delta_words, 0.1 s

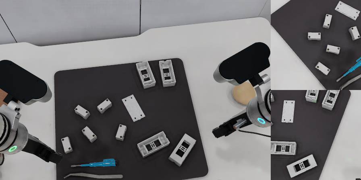R 205 627 234, -11 98 18, 84 0 54, 52. L -192 626 180, 9 99 14, 84 0 -54, 61. Camera 789, 0 89 46, 100 0 0

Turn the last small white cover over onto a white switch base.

done
